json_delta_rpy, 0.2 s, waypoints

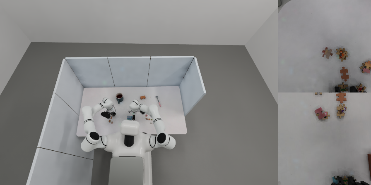R 329 -23 17, -3 2 -100, -100 7 3, 14. L 362 210 16, 0 0 -100, 44 90 0, 25. Camera -163 -49 1430, 50 -2 -87, 0 -100 2

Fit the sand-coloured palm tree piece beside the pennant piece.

{"right": {"position": {"x": 0.0, "y": -1.1, "z": -2.9}, "rotation": {"roll": -0.4, "pitch": -0.1, "yaw": 0.9}, "grip": 0.15}, "left": {"position": {"x": -0.3, "y": -1.9, "z": -3.0}, "rotation": {"roll": 0.0, "pitch": 0.0, "yaw": -0.4}, "grip": 0.41}}
